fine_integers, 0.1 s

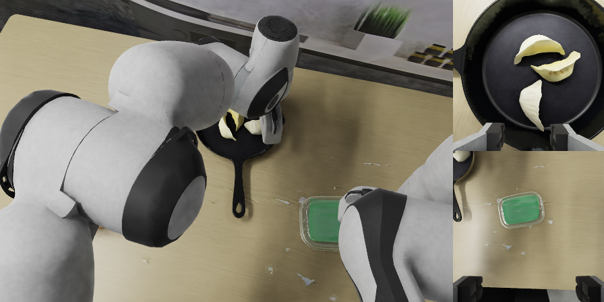R 326 -211 300, -2 1 -100, 1 -100 -1, 78. L 620 29 86, -1 0 -100, 95 30 -1, 39. Camera 97 3 946, 43 9 -90, 21 -98 0
32615,-21092,30009,-31328,-158,363,7776,61959,2916,8590,-18545,-25259,17,3920

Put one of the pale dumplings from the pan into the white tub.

32615,-21092,30009,-31328,-158,363,7800,61839,3587,5583,-18623,-25263,22,4082
